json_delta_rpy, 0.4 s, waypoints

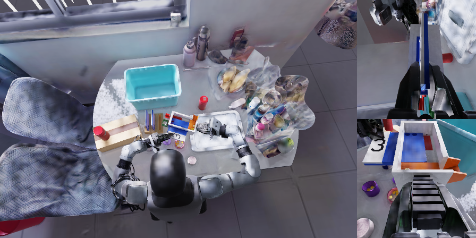R 287 -143 172, 32 89 -32, 94 -34 -1, 22. L 258 -1 178, 30 -95 -12, 3 14 -99, 8. Camera -21 -20 1068, 37 -2 -93, -8 -100 -1

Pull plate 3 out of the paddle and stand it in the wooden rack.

{"right": {"grip": 0.00}, "left": {"position": {"x": -9.7, "y": 3.8, "z": -0.4}, "rotation": {"roll": 0.4, "pitch": 0.1, "yaw": -0.4}, "grip": 0.05}}
